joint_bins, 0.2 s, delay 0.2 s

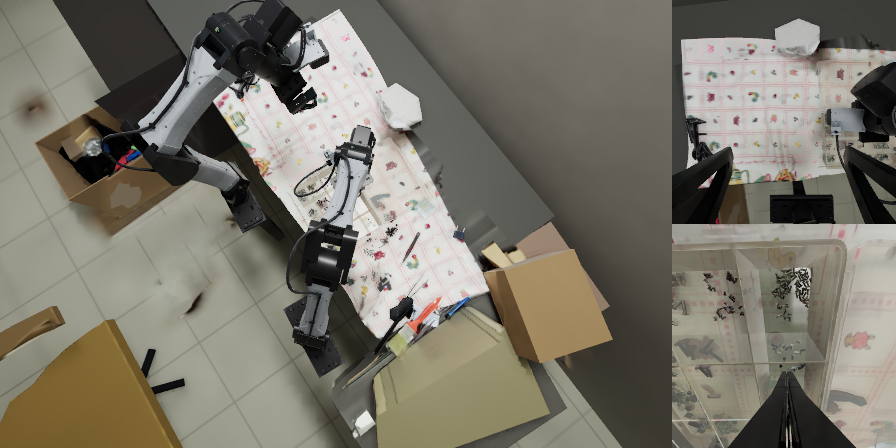R joints 46 127 102 -66 0 -46, 295 74 38, -2 -1 -100, 100 3 -2, 2. L joints 13 77 98 -84 5 12, 274 276 304, 45 0 -89, -1 -100 -1, 98. Camera 119 -153 1016, 9 16 -98, 87 -50 0

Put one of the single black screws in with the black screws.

128 127 130 127 127 128 31 128 128 128 128 128 128 255
